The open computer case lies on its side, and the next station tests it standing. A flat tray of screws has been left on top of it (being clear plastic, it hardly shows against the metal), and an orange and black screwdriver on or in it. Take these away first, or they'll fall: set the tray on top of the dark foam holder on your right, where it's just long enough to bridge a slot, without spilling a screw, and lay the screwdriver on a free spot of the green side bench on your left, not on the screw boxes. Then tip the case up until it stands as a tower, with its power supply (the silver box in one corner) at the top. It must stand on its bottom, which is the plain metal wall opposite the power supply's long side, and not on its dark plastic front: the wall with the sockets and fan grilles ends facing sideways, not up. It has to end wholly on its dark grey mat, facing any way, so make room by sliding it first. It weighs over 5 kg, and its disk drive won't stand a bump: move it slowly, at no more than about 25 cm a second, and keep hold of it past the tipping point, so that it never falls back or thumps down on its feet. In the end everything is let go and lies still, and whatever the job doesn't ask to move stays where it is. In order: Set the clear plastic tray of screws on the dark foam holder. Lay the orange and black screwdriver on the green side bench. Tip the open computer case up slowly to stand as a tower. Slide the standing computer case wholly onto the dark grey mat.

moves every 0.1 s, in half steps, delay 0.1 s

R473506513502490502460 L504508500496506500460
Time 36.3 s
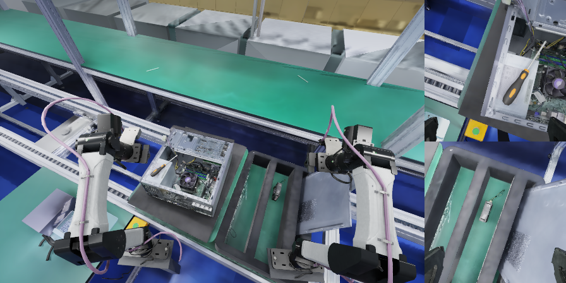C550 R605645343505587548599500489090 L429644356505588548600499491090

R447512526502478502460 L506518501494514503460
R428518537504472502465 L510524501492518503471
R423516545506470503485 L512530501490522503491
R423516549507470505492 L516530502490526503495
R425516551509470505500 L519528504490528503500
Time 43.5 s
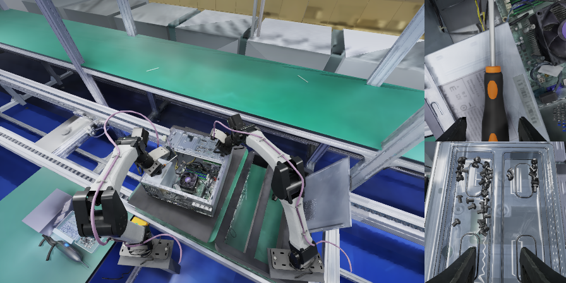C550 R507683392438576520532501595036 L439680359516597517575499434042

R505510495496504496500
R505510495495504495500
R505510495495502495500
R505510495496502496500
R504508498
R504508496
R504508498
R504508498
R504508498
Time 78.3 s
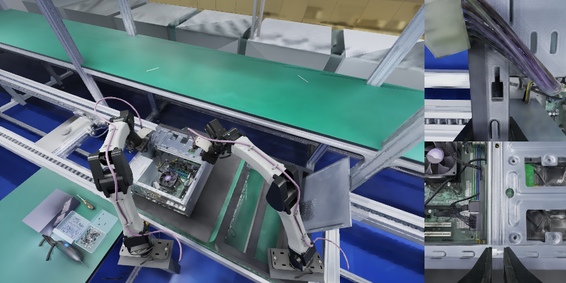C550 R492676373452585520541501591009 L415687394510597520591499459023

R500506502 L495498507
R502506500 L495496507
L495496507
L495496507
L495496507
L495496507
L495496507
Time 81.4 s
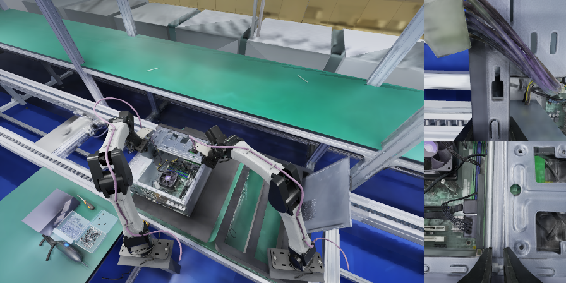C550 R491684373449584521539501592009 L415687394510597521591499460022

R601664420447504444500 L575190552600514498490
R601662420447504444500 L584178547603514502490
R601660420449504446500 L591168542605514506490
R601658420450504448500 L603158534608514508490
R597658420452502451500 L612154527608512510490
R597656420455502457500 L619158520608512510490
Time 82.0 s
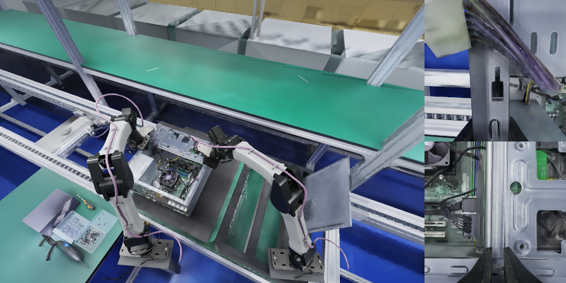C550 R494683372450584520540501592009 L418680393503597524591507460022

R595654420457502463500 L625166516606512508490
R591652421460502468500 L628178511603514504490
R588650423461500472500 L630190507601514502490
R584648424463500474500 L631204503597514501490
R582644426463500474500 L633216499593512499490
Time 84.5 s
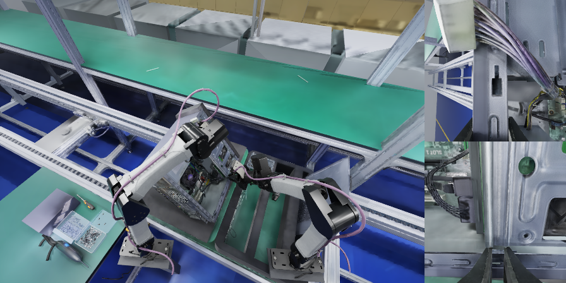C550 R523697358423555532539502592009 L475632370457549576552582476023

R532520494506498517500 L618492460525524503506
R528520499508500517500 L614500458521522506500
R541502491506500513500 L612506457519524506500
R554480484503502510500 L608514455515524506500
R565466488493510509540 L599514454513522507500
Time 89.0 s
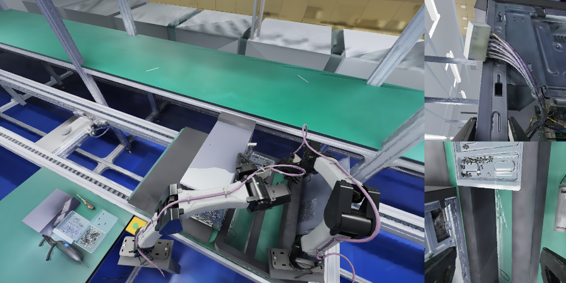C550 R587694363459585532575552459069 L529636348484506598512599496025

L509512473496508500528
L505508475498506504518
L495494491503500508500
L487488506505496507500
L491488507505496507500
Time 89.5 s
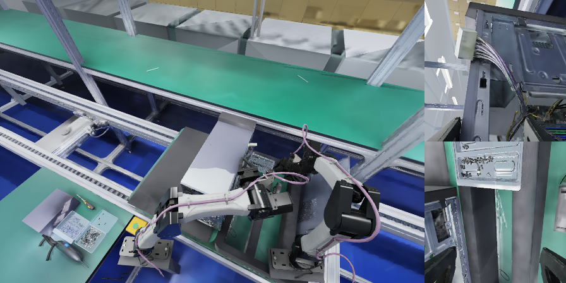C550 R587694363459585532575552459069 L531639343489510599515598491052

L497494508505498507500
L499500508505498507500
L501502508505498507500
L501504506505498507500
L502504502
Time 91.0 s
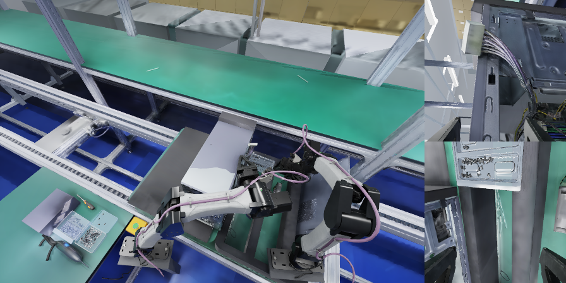C550 R587694363459585532575552459069 L530638344487507599512599494052

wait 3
L510500483500506498500
L520500465500510498500
L529502442500518500500
L537500421498524502500
L528502430498520502500
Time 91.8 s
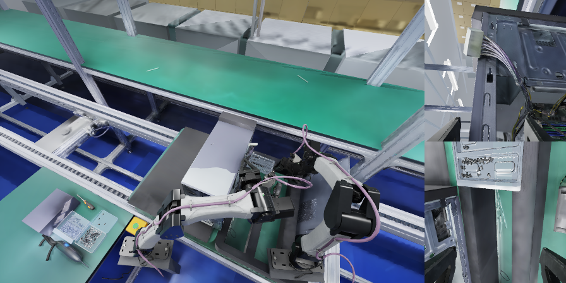C550 R587694363459585532575552459069 L533638339492507599511599494052

L518494429498520500500
L510490428498520498500
L509490420498522498500
L503486437498518496500
L495480436497518494500
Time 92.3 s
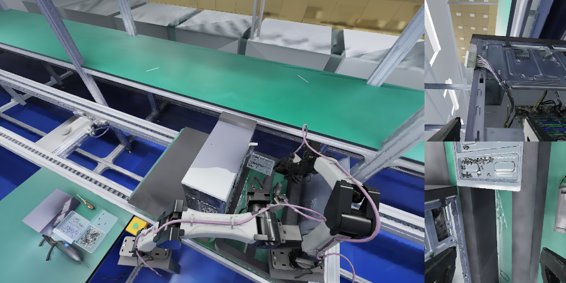C550 R587694363459585532575552459069 L540641323507507599507599492052

L486478433495520495500
L485478423495524495500
L482480412495528495500
L479482408493528495500
L478484418494526497500
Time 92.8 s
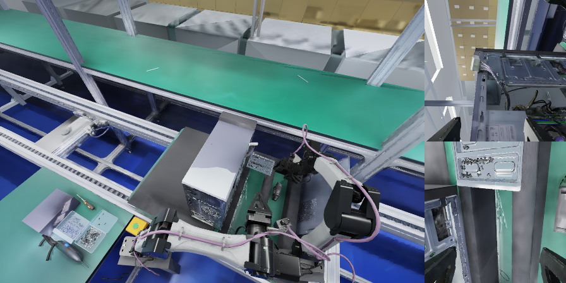C550 R587694363459585532575552459069 L540640310520507598505600492052

R480516516496496500500 L471490423492526499500
R460530533494492499500 L459496426492526501500
R452536540492492499500 L458494436492524499500
R441538543492490499500 L455496441490524499500
R443536547494492499500 L449502446490524501500
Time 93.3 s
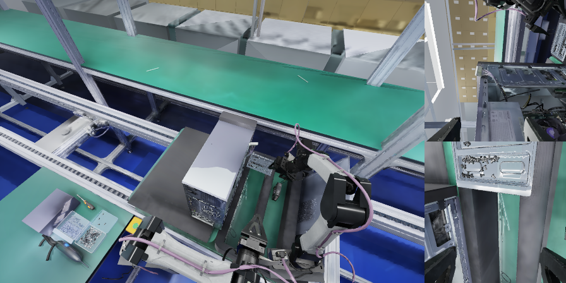C550 R582698367457586527576551460069 L535639291539508592502600491052

R449532546494492499500 L452504453490522501500
R450532540494494499500 L451504457490522501500
R456528533496496496500 L454506467490518501500
R459524527 L457508473490516503500
R466520522498498498500 L463508480490514503500
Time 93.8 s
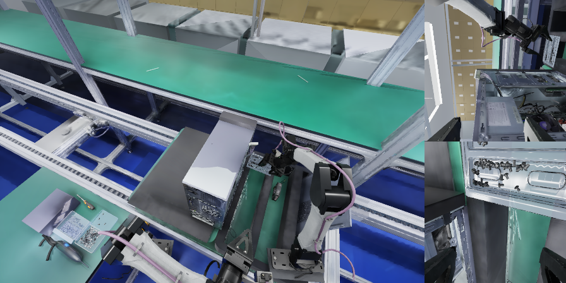C550 R573704375456587522578549462069 L528640282551509585499599490052

R472516519 L473508491492508501500
R478512517 L482504500492504501500
R477510511 L488502501492502499500
R477510509498498498500 L490502501492502499500
R479510509 L488502501492502499500
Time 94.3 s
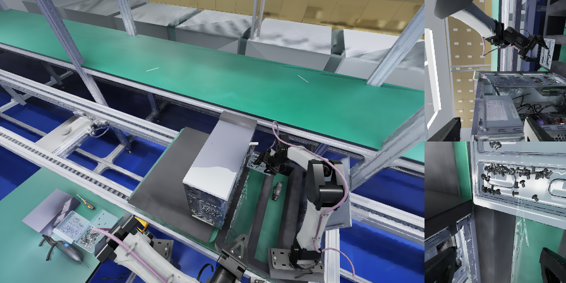C550 R568707379456587521578549462069 L524640279555510583498599489052

R481512508 L488502501492502501500
R481512506 L490500503494502501500
R484510504 L494500503
R488506503
R492504501
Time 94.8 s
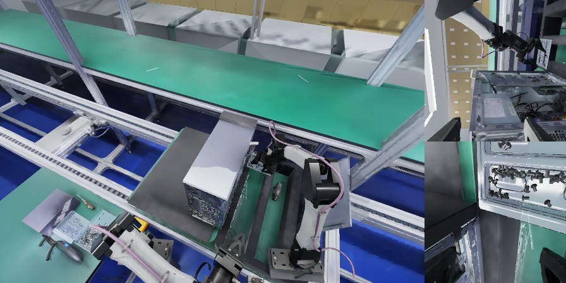C550 R565709381455587520578549462069 L523640280556512582498599486052

R494504499 L502504498
R494504499
R494506499
R494504499
R498504498
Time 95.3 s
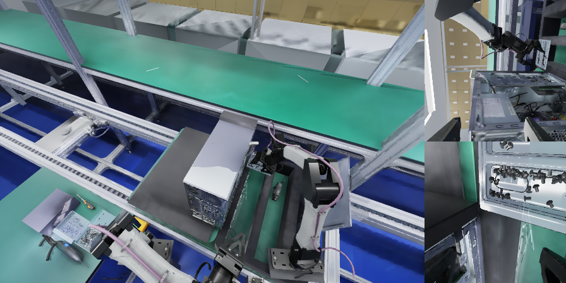C550 R564709381456587520579548462069 L523640280556513582498599485052

hold
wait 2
R495500505
R489500511
R484500516
R482500516
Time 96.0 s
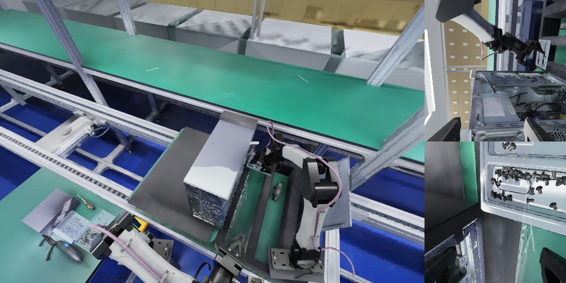C550 R563709382456588520579548462069 L523640280556513582498599485052

R475492513502496504500
R469486514505494507500
R461480513509492511500
R455474515512490515500
R453474514512490517500
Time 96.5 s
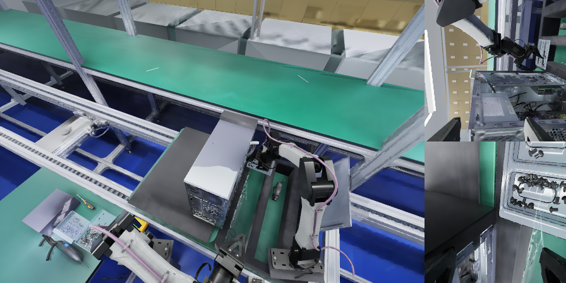C550 R559708385455587521580550465069 L523641279556513582498599486052

R444466517514488520500
R438462519517486524500
R430458520519484526500
R422452523521482528500
R414448526524478529500
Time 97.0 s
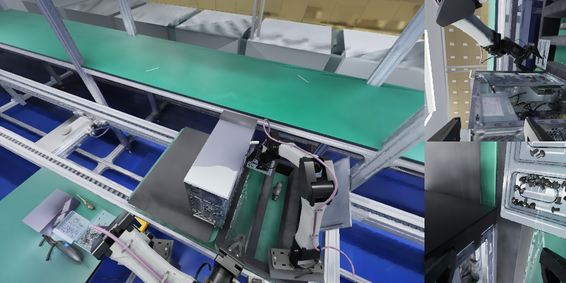C550 R559708385455587521579550465069 L523641279556513582498599486052

R407446529526476531500
R401444530526474531500
R393444535526472531500
R386444538524468531500
R380446538524468531500
R379450534524466531500
R379454530522466532500
R380456526520466532500
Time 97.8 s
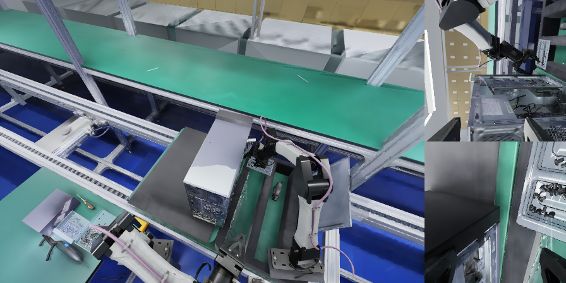C550 R555706389453586520580551469069 L523641280556513582498599486052

R376458525520466532500
R372460523520466532500
R369462519520466532500
R367462518518466532500
R367466514516464532500
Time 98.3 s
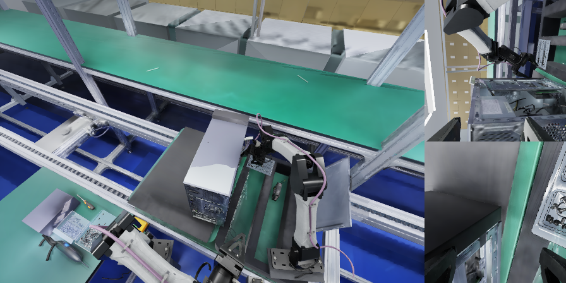C550 R551706392452586518581552473069 L523641279556513582498599486052

R364466512516464530500
R362468508514464531500
R362468504514464531500
R361470500512464531500
R361470496512464531500
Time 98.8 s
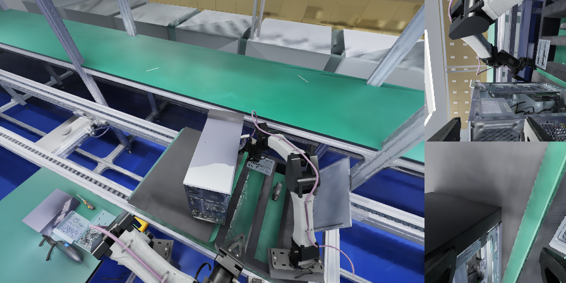C550 R546706396451586516583552478069 L523641279556513582498599486052

R358472494510462531500
R356474491510462531500
R364474488510466533500
R373474481510468533500
R413492480503478522500
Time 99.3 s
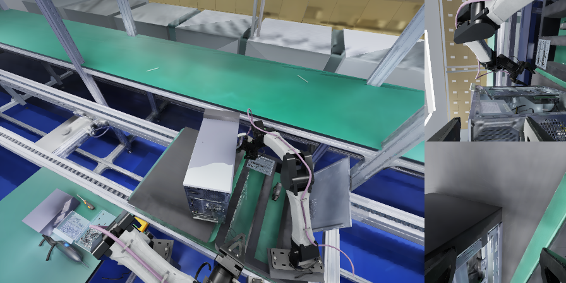C550 R542705398450585515584552483069 L523641280556513582498599486052

R450508482497486510500
R505522473492494501500
R560536463487504491500
R567532418481500494500
R565510384482496498500
R545472372489490505500
R514446376497486510500
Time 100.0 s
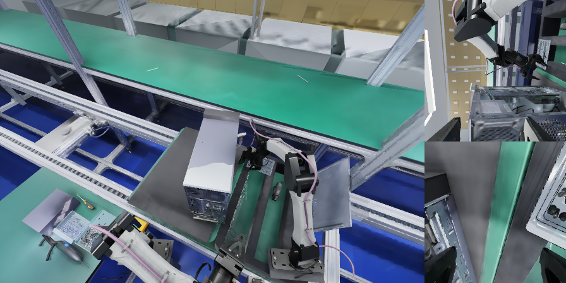C550 R550715383453588501585545474069 L523641280556513582498599486052

R488450377498482514500
R470466367490482517500
R459478360486480518500
R455480356484480518500
R457476356484482518500
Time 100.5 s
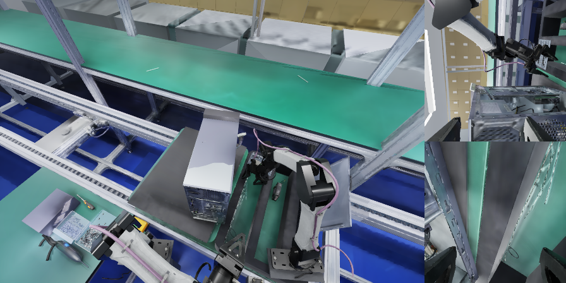C550 R550711360450586492585547477069 L523641280556513582498599486052

R459474360484484520500
R459474358482484520500
R459478358482484520500
R455482356480486518500
R451484357480488518500
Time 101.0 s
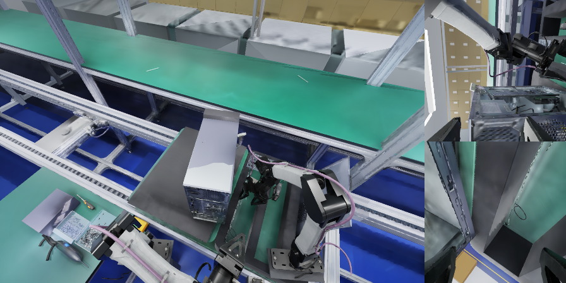C550 R542709330446580474584551482069 L523641280556513582498599486052

R448488379484494516500
R444492400487498514500
R441496424491504511500
R438500435495506509500
R455498461495508509500
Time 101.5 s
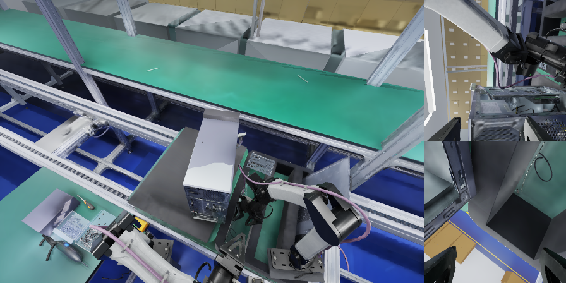C550 R533710309445575464583553485069 L523641280556513582498599486052

R474492483497510506500
R490490497497510506500
R497490494497506506500
R503490492496504504500
R505490487496502504500
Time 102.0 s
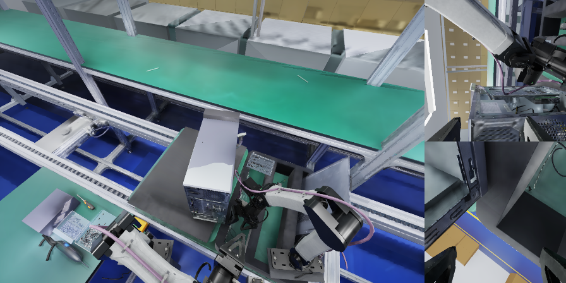C550 R527711305443575465582554482069 L523641280556513582498599486052

R503492490
R503496492
R502498496
R502500496
hold
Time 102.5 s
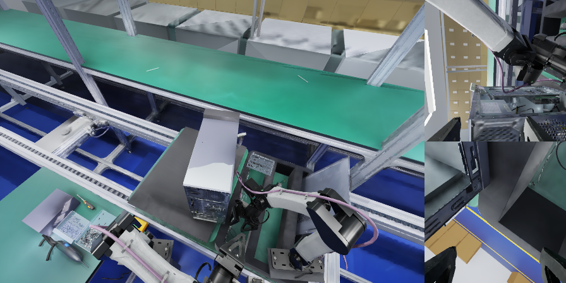C550 R527710303441573465581556481069 L523641280556513582498599486052

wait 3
R495500509500498500500
R490500515500496500500
R484500522
R479500529500492500500
R475496527505492505500
R471490526507492511500
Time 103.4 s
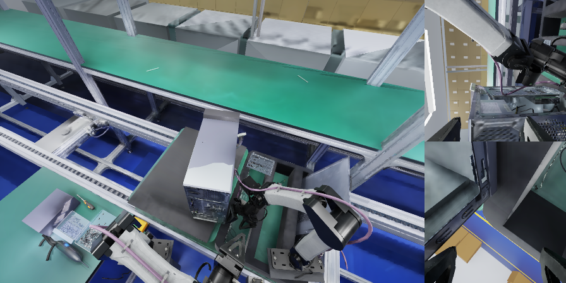C550 R525709306442573464581556481069 L523641280556513582498599486052

R468484522510492517500
R461478529512492521500
R454472534515492526500
R446464541518494530500
R439458545522492534500
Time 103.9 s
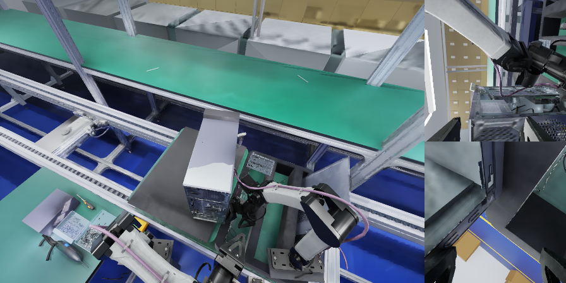C550 R524709307442573463581556483069 L523641280556513582498599486052

R431452550525492539500
R424446555527492543500
R416438558530492547500
R406436559530494547500
R398436560530498547500
R388434561532500549500
R381432564534500548500
R375430571538502550500
R372428575540504552500
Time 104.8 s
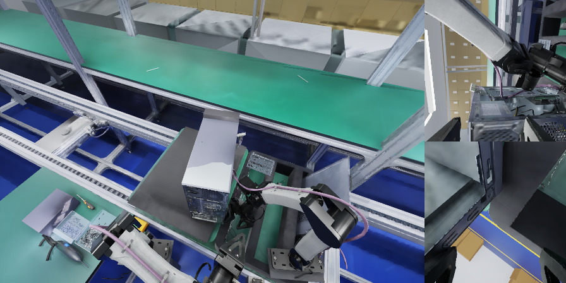C550 R522709305442572463581555479069 L523641280556513582498599486052

R372426579542506551500
R373426583544506551500
R373424587546508551500
R372424590548508551500
R372422592548510551500
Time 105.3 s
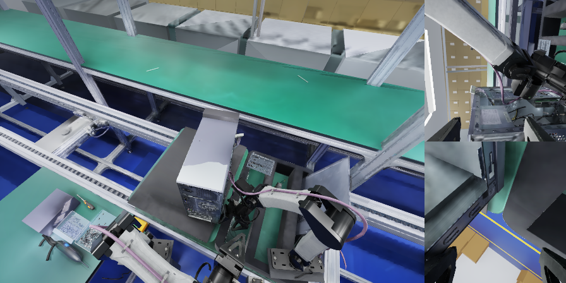C550 R517708304440571464580554475069 L523641280556513582498599486052

R370422596548510551500
R370420598550512551500
R371418600550512551500
R369418602550514551500
R367416604550516551500
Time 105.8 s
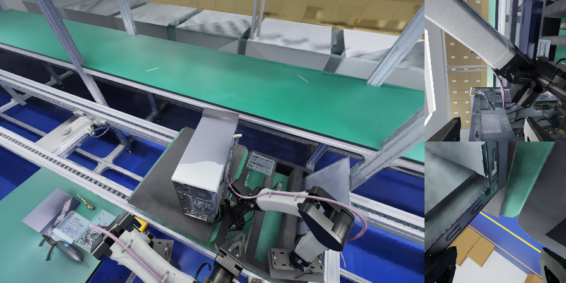C550 R511708304438571467578555470069 L523641280556513582498599486052

R365416606552516550500
R366414610552518550500
R364412613552518550500
R364408613552518550500
R372408612554516548500
